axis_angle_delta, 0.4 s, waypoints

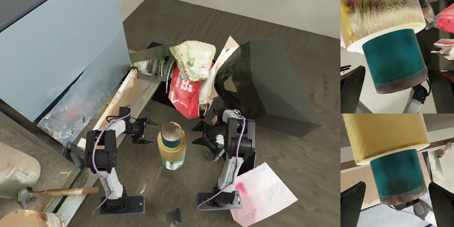R 322 -147 432, -10 69 -72, -95 14 27, 87. L 349 78 441, 14 -67 -73, 93 -16 32, 87. Camera -100 -9 1383, 52 -1 -86, -4 -100 -2

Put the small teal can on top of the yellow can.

right position: -0.7 0.1 1.1; rotation: 0.16 0.97 0.18 0.3; gripper: 8.7
left position: 0.0 0.0 0.5; rotation: 0.05 -1.00 0.00 0.9; gripper: 8.7
